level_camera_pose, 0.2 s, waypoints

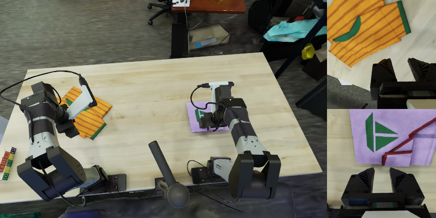R 211 791 340, -6 98 17, 99 4 11, 38. L -408 718 316, -8 99 14, 49 16 -86, 41. Camera 851, -1 87 48, 100 1 0
R553698335494598517599504511038 L398680329492599514549516414041

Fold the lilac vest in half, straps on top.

R554696338497597523600501509039 L398680329492599514549516414040
